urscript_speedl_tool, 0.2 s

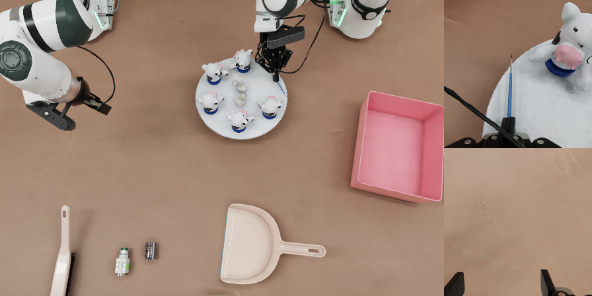R -387 828 440, 0 97 26, -84 -14 52, 78. L 158 953 589, 15 81 -57, -90 -13 -42, 3. Camera 1047, -2 94 34, 100 2 0

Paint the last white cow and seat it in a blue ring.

speedl(in_tool([0.000, 0.000, 0.000, 0.00, 0.00, 0.00]), a=5) # right
rq_move(31) # right
speedl(in_tool([0.001, 0.001, 0.001, 0.00, 0.00, 0.00]), a=5) # left
rq_move(255) # left
